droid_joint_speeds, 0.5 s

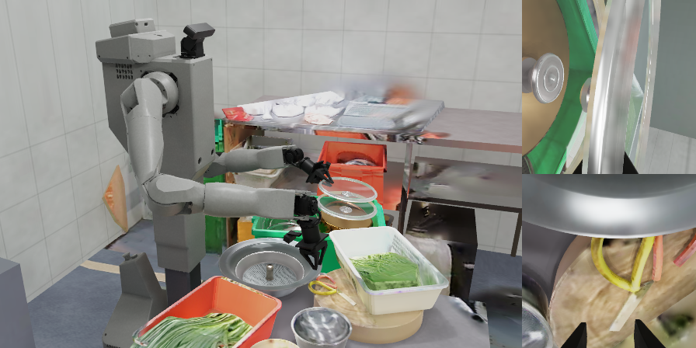R joints -41 -45 52 79 53 42 65, 667 -306 174, 20 2 -98, 33 94 9, 28. L joints -7 13 3 -109 111 20 -36, 596 226 254, 85 -36 -37, 36 -10 93, 13. Torso joints -151. Base. Camera 969 -1719 1010, -31 89 -34, 94 33 0

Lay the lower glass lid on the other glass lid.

[0.00, 0.00, 0.00, 0.00, 0.00, 0.00, 0.00, 0.68, 0.01, 0.01, 0.01, 0.01, -0.01, 0.00, 0.00, 1.00, 0.000, 0.000, 0.000, 0.000]
